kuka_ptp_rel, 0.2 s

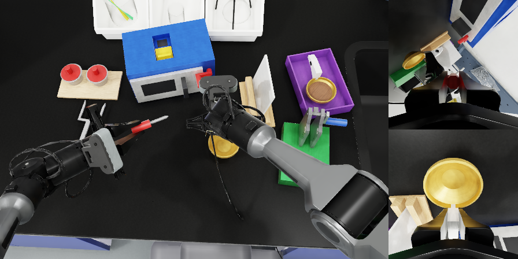R joints 45 118 -91 -18 54 51, 365 -8 68, 38 0 -93, -5 100 -2, 16. L joints 11 77 -29 86 -54 -8, 306 179 163, 62 -70 -34, 69 30 65, 15. Camera 0 3 845, 41 7 -91, 5 -100 -5

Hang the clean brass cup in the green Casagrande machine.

R: PTP_REL {A1 1.63, A2 -10.00, A3 13.13, A4 -1.61, A5 -2.83, A6 1.88}
R: GRIP(0.1)
L: GRIP(0.0)
